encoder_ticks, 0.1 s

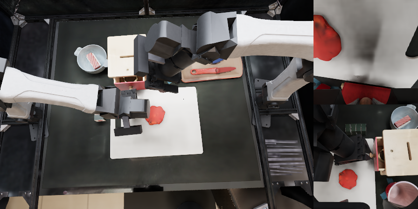R joints 6 102 100 -58 -3 -5, 44 -55 195, 1 52 -86, 100 -2 0, 65. L joints -19 114 83 -53 -21 82, 63 65 58, 35 -14 -93, -3 99 -16, 21. Camera -165 -30 735, 24 0 -97, -6 -100 -1
2116,3205,3191,1390,2013,1993,65,1837,3340,2989,1450,1810,2984,21

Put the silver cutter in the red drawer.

2117,3161,3129,1421,2013,1995,74,1870,3325,2967,1474,1814,3022,0
